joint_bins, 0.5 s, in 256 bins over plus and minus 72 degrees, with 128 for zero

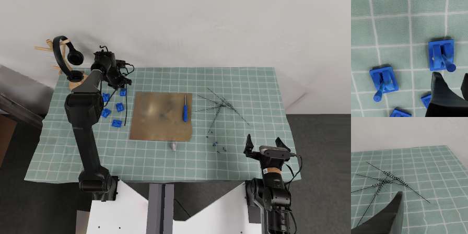R joints -5 0 2 4 21 -1, 175 -308 199, 93 -8 -35, -8 -100 0, 100. L joints 0 131 -104 1 67 7, 458 309 62, -1 1 -100, -13 -99 0, 26. Camera -39 16 910, 38 1 -92, 3 -100 0

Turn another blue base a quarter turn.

128 128 128 128 128 128 255 128 131 124 128 129 128 68
